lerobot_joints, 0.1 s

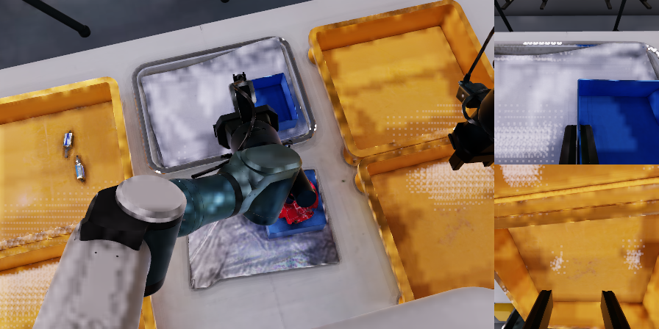R joints -17 -52 -9 -108 -60 108 -68, 242 -379 140, -16 9 -98, -13 -99 -7, 48. L joints -78 8 -97 -52 -2 61 -27, 476 -31 46, 83 0 -55, -1 -100 0, 3. Camera 63 67 875, 34 -9 -94, -26 -97 0
{"right_j1.pos": -16.7, "right_j2.pos": -52.0, "right_j3.pos": -9.4, "right_j4.pos": -108.0, "right_j5.pos": -60.4, "right_j6.pos": 108.0, "right_j7.pos": -67.5, "right_grip.pos": 100, "left_j1.pos": -78.4, "left_j2.pos": 8.1, "left_j3.pos": -97.2, "left_j4.pos": -51.7, "left_j5.pos": -1.5, "left_j6.pos": 60.5, "left_j7.pos": -26.6, "left_grip.pos": 6}

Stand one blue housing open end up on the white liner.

{"right_j1.pos": -16.7, "right_j2.pos": -52.0, "right_j3.pos": -9.4, "right_j4.pos": -108.0, "right_j5.pos": -60.4, "right_j6.pos": 108.0, "right_j7.pos": -67.5, "right_grip.pos": 100, "left_j1.pos": -78.2, "left_j2.pos": 8.0, "left_j3.pos": -96.9, "left_j4.pos": -51.5, "left_j5.pos": -2.0, "left_j6.pos": 60.2, "left_j7.pos": -26.9, "left_grip.pos": 47}
